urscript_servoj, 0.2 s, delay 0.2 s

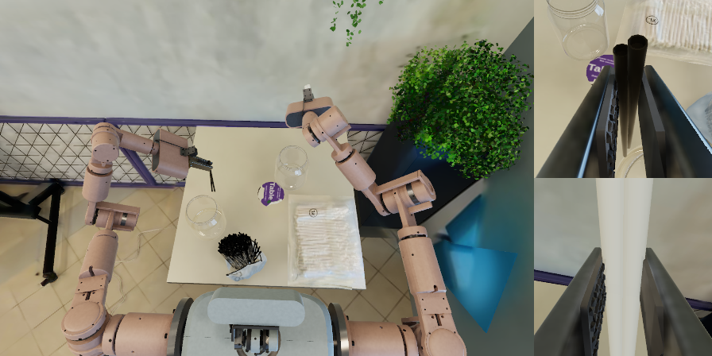R joints 1 94 41 -58 16 84 29, 747 -140 475, 88 -7 -47, 5 -97 25, 17. L joints -153 -74 114 -95 -79 101 20, 511 202 388, 13 -72 -69, -98 -19 2, 9. Camera -4 -17 1239, 49 2 -87, 3 -100 0
servoj([0.0174, 1.6383, 0.7203, -1.0053, 0.2854, 1.4671, 0.5073]) # right
rq_move(203) # right
servoj([-2.6684, -1.2862, 1.9905, -1.6630, -1.3761, 1.7696, 0.3435]) # left
rq_move(227) # left

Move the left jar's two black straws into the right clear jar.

servoj([0.0206, 1.6425, 0.7232, -1.0023, 0.2852, 1.4675, 0.5092]) # right
rq_move(211) # right
servoj([-2.6942, -1.5452, 2.0947, -1.3373, -1.2075, 1.4231, 0.5028]) # left
rq_move(238) # left
